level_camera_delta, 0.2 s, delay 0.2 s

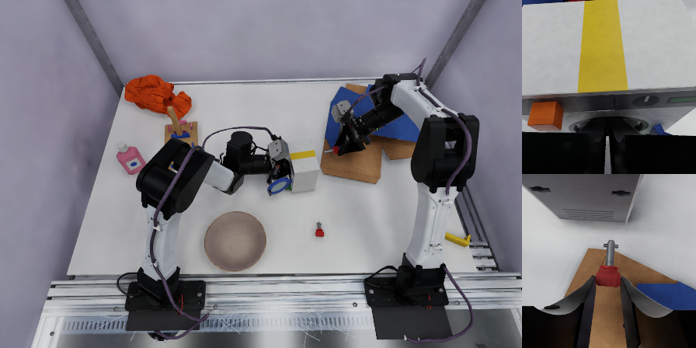R 216 766 532, -76 62 -17, -21 1 98, 23. L 83 799 479, 97 19 12, 12 3 -99, 0. Camera 855, -2 86 50, 100 2 0

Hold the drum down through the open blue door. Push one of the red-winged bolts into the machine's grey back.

R473491502500499512477 L495512499496497504500
